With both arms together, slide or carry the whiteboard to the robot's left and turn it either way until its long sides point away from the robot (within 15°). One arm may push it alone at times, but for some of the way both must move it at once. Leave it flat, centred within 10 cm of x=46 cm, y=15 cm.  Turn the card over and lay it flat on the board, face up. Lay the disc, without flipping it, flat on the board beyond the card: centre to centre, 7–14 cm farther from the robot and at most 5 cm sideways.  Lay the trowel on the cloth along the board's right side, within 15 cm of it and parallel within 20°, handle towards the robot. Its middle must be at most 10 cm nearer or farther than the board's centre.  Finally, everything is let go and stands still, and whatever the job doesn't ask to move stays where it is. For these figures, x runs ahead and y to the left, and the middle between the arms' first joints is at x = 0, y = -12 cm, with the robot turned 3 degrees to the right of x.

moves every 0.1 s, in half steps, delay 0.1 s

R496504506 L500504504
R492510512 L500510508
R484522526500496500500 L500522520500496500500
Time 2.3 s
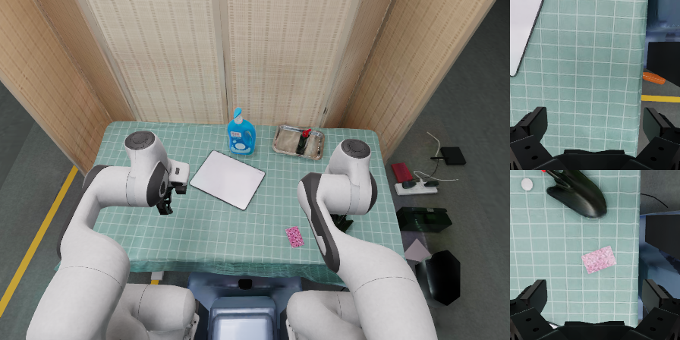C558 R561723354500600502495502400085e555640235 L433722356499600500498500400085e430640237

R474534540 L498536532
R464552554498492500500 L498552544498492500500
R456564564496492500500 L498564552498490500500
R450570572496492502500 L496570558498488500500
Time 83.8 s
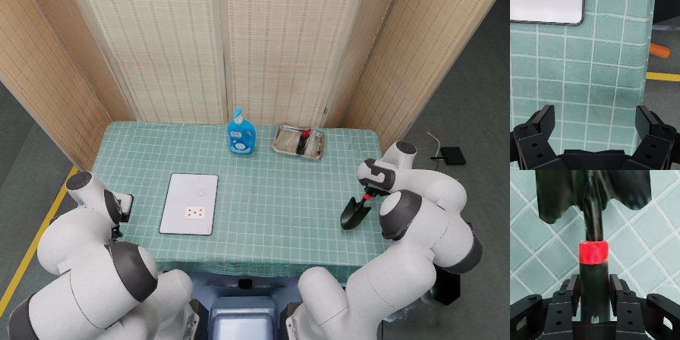C558 R630782398500600500427500568027e596652308 L379761348499600498502498400072e433632268

R496488494
R498498496
R498504498
R500506498
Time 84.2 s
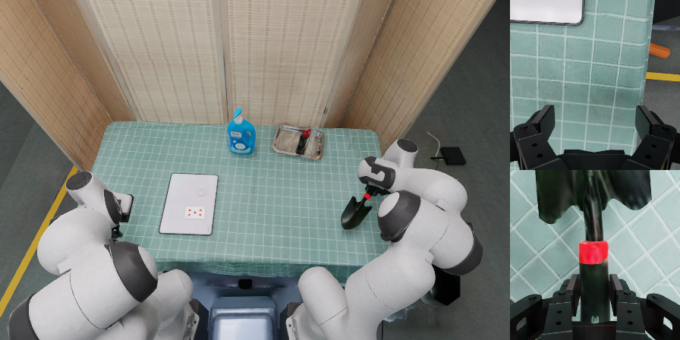C558 R629779398500600500426500567027e595650306 L379761348499600498502498400072e433632268

R500504500
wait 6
R494504502502496500490
R488504500502492500490
R474504498502480500490
R462502496502472498490
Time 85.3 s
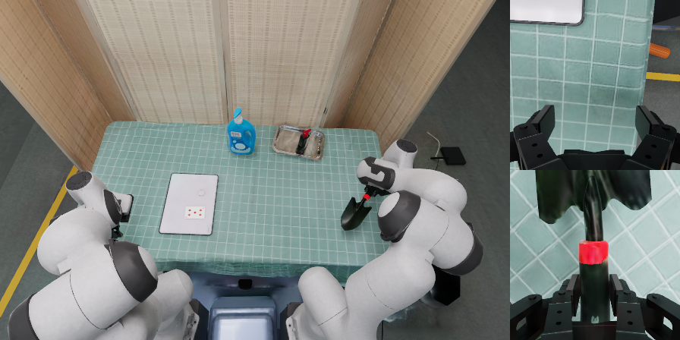C558 R628780397500600499424500565027e594650306 L379761348499600498502498400072e433632268

R448502494502460498490
R440500492502452496490
R436500490504446496490
R438500488504444496490
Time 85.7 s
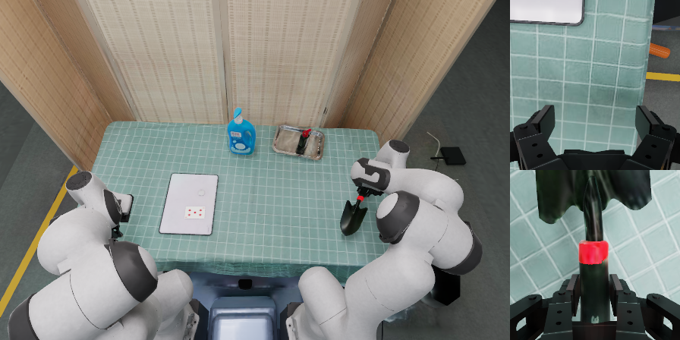C558 R619780396498600499413499550027e593649306 L379761348499600498502498400072e433632268

R438500488504444494490
R440500488504444494490
R440500488504444494490
R440500490504442494490
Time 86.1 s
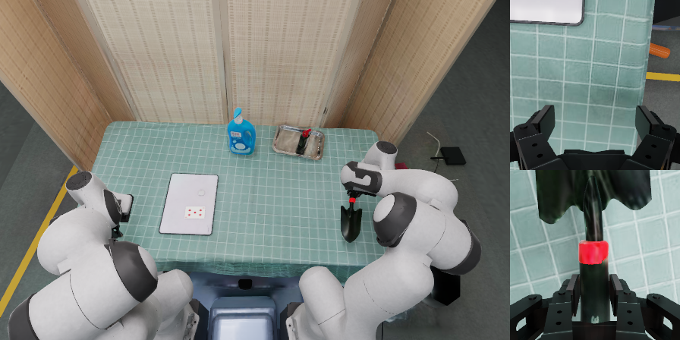C558 R607781394498600498402498520027e590647304 L379761348499600498502498400072e433632268

R440498490506442494490
R442498490506442494490
R442498490506444494490
R442498492506444494490e492490486
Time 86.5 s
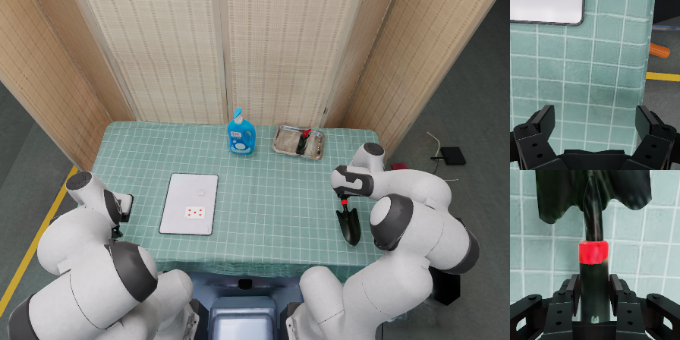C558 R598781393498600498400498495027e588645303 L379761348499600498502498400072e433632268

R440498494506444496490e494492488
R440498494506442496490
R440500496506442496490
R440500496506442496490
